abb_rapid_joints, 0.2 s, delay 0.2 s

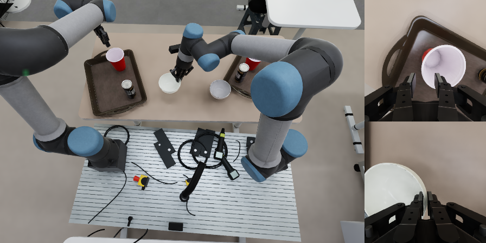R joints -148 -71 107 -127 -76 3, 370 46 108, -12 22 -97, 47 -85 -25, 6. L joints -188 -74 98 -107 -99 39, 552 434 168, -14 -13 -98, -71 -68 19, 30. Camera -225 23 988, 38 0 -93, 1 -100 0
T_ROB_R: MoveAbsJ [-148.2,-71.4,107.3,-126.7,-76.0,3.0], vmax, fine, tool0;
T_ROB_R: g_MoveTo 6.1;
T_ROB_L: MoveAbsJ [-188.1,-74.4,98.3,-107.1,-98.6,38.8], vmax, fine, tool0;
T_ROB_L: g_MoveTo 30.1;

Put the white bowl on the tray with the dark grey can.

T_ROB_R: MoveAbsJ [-159.6,-86.4,109.3,-110.8,-76.1,-8.8], vmax, fine, tool0;
T_ROB_R: g_MoveTo 0.0;
T_ROB_L: MoveAbsJ [-194.1,-76.3,101.2,-108.7,-99.9,32.7], vmax, fine, tool0;
T_ROB_L: g_MoveTo 30.5;
